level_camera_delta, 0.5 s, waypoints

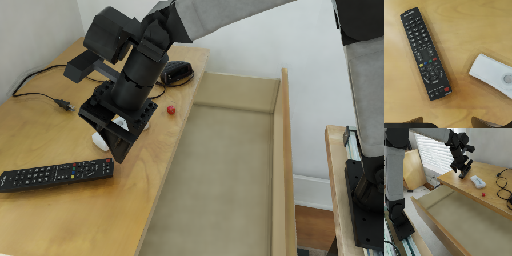R -119 406 445, -50 87 0, 21 12 97, 74. Camera 476, 0 63 78, 100 0 0

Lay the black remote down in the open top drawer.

R412495487510469517500
